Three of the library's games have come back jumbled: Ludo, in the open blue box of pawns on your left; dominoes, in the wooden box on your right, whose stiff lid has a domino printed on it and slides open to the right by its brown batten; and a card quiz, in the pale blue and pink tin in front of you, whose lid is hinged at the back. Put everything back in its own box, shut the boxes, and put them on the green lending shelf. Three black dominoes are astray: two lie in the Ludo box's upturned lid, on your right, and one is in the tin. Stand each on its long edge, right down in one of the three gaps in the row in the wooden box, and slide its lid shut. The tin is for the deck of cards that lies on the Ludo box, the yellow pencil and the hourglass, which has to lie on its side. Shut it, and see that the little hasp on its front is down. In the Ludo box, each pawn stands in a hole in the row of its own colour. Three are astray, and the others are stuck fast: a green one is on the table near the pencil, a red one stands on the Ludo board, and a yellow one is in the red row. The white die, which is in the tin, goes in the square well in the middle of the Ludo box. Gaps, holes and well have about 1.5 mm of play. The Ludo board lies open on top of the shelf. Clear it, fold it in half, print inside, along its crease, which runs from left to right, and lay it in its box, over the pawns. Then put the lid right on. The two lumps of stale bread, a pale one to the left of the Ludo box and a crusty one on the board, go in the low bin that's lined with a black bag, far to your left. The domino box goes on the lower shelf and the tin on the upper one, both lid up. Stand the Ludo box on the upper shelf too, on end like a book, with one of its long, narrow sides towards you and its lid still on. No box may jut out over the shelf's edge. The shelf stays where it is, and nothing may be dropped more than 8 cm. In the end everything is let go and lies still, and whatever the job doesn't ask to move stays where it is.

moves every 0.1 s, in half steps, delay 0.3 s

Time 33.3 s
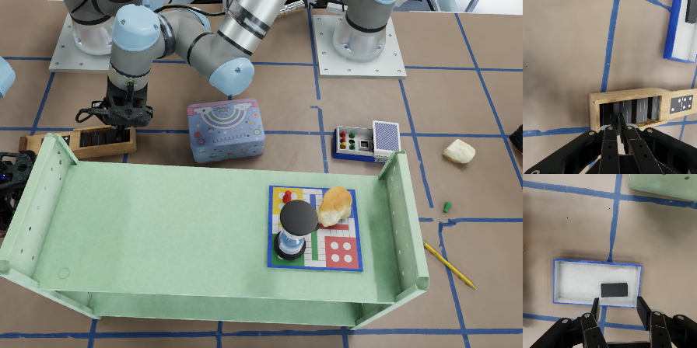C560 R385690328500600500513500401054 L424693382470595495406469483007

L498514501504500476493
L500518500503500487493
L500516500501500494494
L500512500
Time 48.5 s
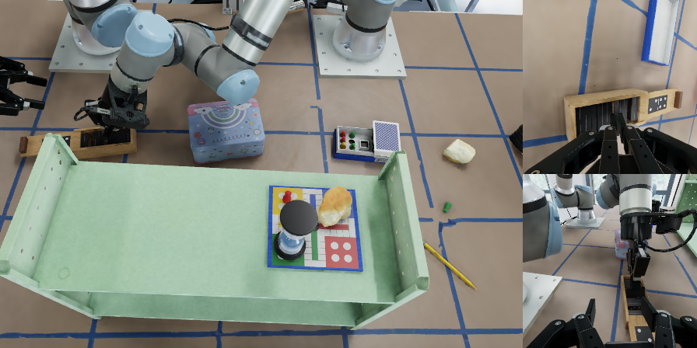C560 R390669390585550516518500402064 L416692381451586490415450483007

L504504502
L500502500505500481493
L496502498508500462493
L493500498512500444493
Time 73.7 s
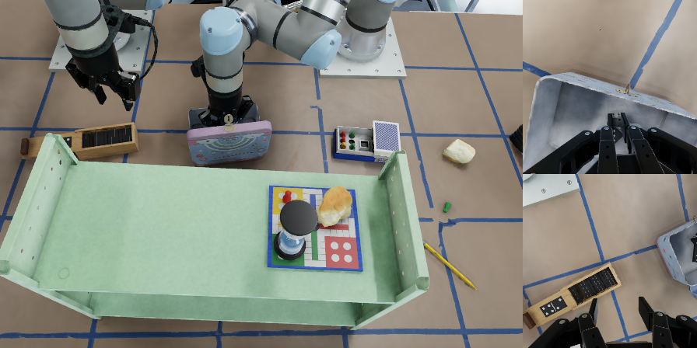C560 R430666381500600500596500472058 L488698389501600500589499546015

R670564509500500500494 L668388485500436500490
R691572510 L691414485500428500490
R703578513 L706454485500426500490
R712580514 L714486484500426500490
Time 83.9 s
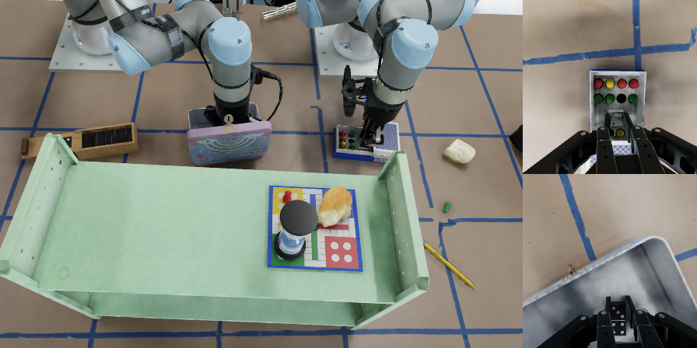C560 R491702385500600500595500469023 L572696382499600500507500600023

R393380514497482458490 L312454516513440516500
R344408523495474443490 L288462517515432516500
R313432530496470431490 L275468520517426517500
R296460534494468425490 L269472523518424519500
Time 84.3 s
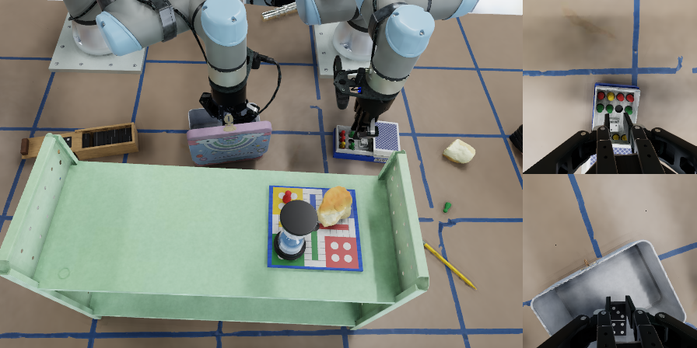C560 R488689385503600500595497470023 L562689382496600502496498600023

R288480537491466422490 L266474522518424519500
R287496539491466419490 L264474524518424519500
R286504537490468418490 L264474524518424519500
R280508537490468418490 L263474522518424519500
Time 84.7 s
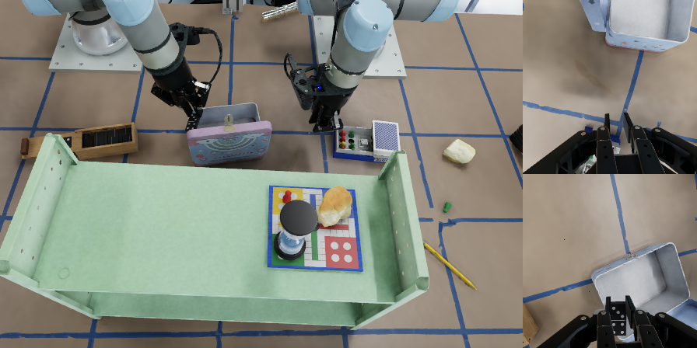C560 R466680388528596502594472481023 L536684384488599506468490594023

R271510538489466414490 L263474522519424521500
R268508538491466412490 L263474522519424521500
R265508541489466411490 L262474520519424521500
R287502536490470418490 L262474520518424519500
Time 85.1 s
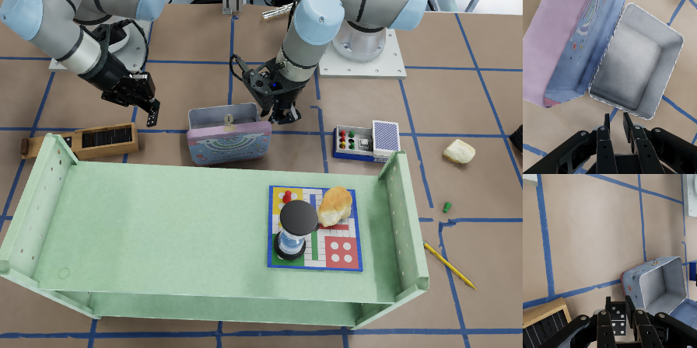C560 R443681392553584507584447493023 L508681387478597507441480578023

R312500534489474426490 L262474520518424519500
R364498525492482445490 L262474520518424519500
R414496518492490465490 L263474522519422521500
R454498509495496481490 L263474522518422522500
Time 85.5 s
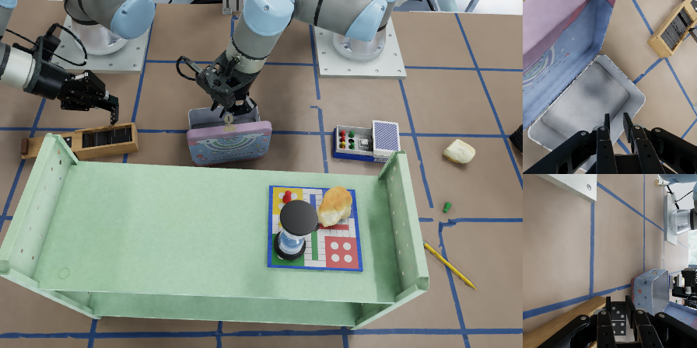C560 R419683396575565514565424504023 L479678389468594506421470554023

R478498505498498491490 L263474522518422522500
R488498502 L270476521516426520500
R496498501 L279476519515430519500
L311480517515440516500
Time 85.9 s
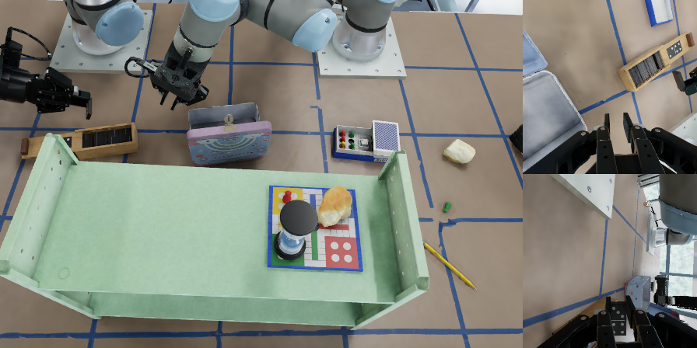C560 R406682398584551517550414510023 L451675391459591500411460524023

L342484515511450514500
L392490510508466509500
L433494506505478506500
L464496503503488503500
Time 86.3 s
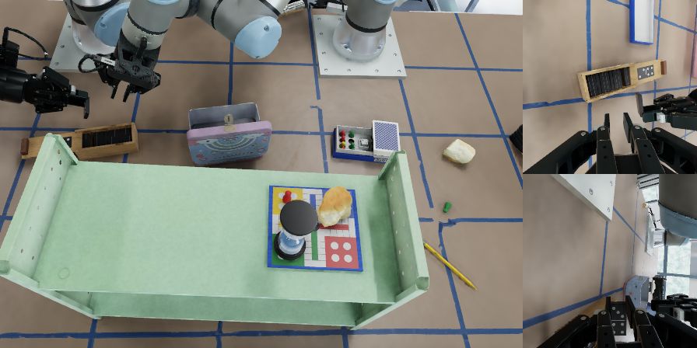C560 R405682398585550517549413510023 L425673393453588493412453495023

L481498502501494502500
L490500500
L494500499
hold
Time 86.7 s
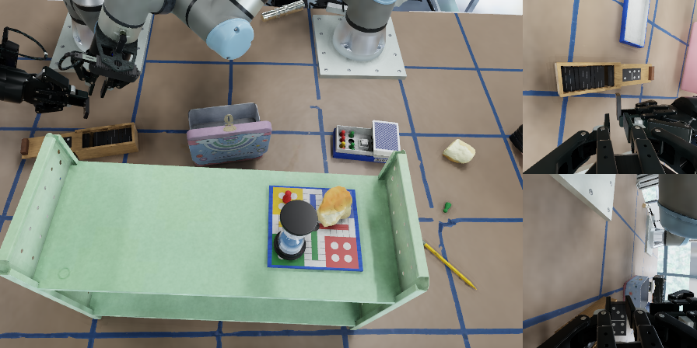C560 R405682398585550517549413510023 L415672394451587490415450484023

hold
hold
hold
hold
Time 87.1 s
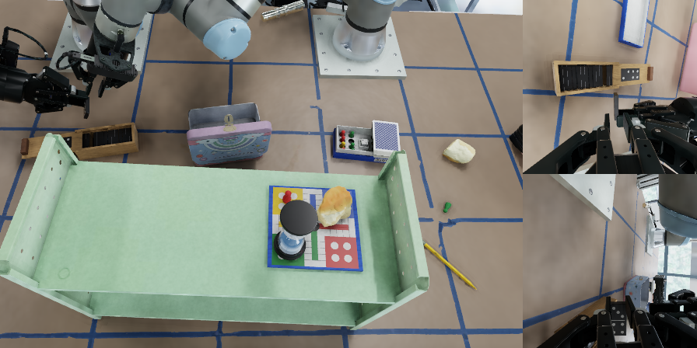C560 R405682398585550517549413510023 L413672394451587490415450483023

L493514498
L486526496501500502500
L477540493
L470548491
L470548491503498503500
L471546493
L478536495
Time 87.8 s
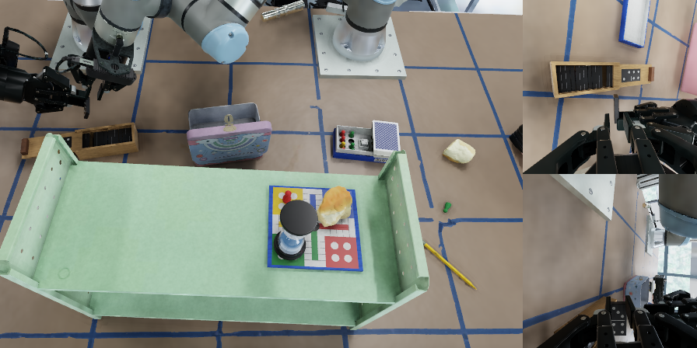C560 R405682398585550517549413510023 L412674393451587490415450483023

L482526497
L489516499
L493510501
L496506501500500500478
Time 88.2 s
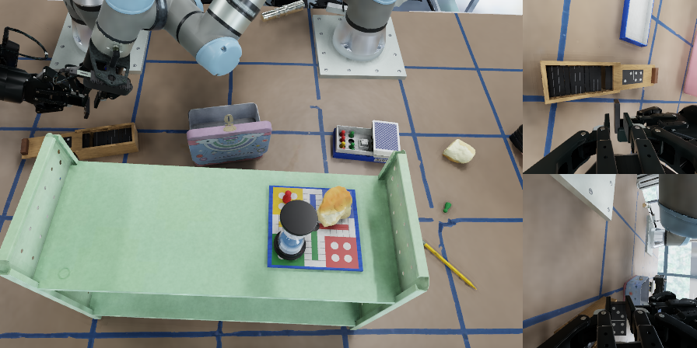C560 R405682398585550517549413510023 L409680392450586490416449482023

L498502501500500500478
L498502501500500500478
hold
L500500500500500500487
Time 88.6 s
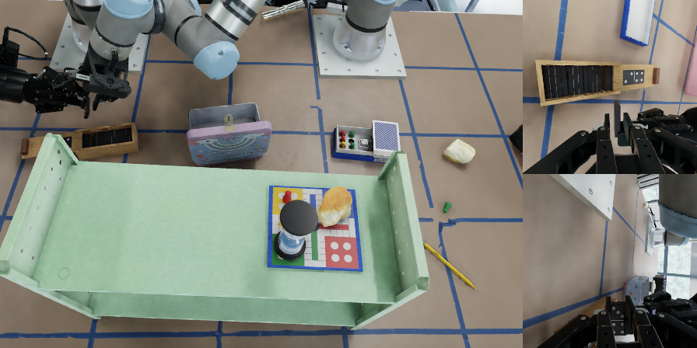C560 R405682398585550517549413510023 L408681392450586490416449482023

L502502499500500500493
L502502499500500500493
L503502500500500500493
hold
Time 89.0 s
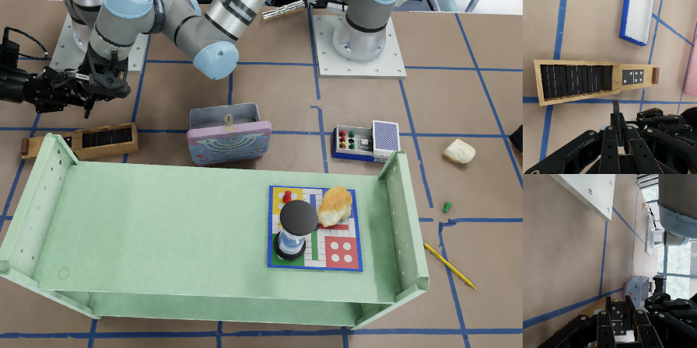C560 R405682398585550517549413510023 L407681392450586490416449482007

hold
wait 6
R499500498500500500517
R499500498500500500517
R499500498500500500517
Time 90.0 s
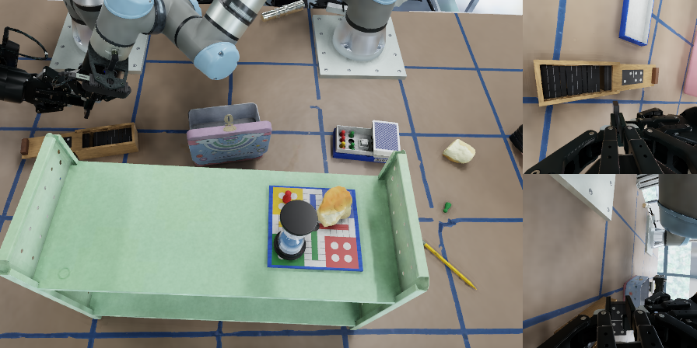C560 R405682398585550517549413510023 L407681392449586490416448482007

R499500498500500500517
R500500500500500500511
hold
hold
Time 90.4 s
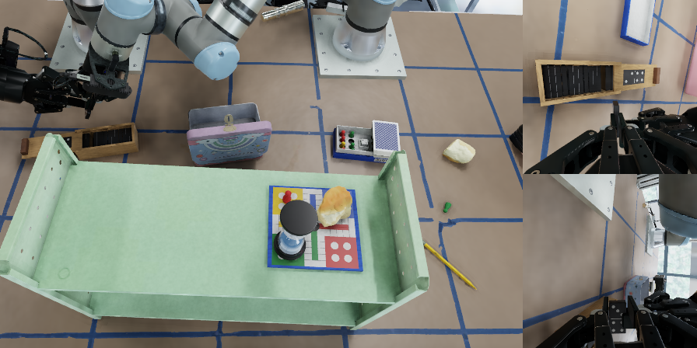C560 R405682398585550517549413510035 L408681392450586490416449482007

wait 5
R476486496
R454472491
R419452483
R394438477
R391436477
R397440481
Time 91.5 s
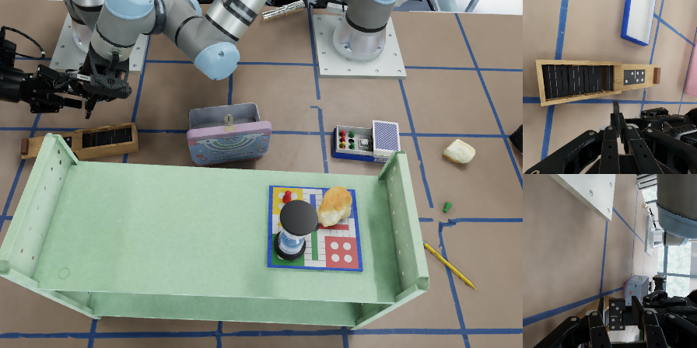C560 R403681398585550517549413510040 L408681392450586490416449482007

R425456486
R450470492
R472484494
R485492497
